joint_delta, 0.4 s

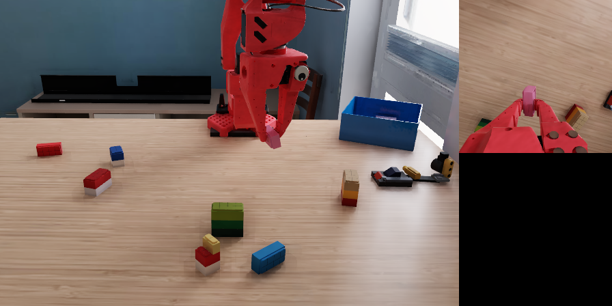R joints -10 -3 9 85 101, 181 36 72, -1 0 -100, -31 95 0, 11. Camera 652 -14 245, -92 -1 -40, -1 100 0

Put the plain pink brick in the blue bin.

R217460532499407494
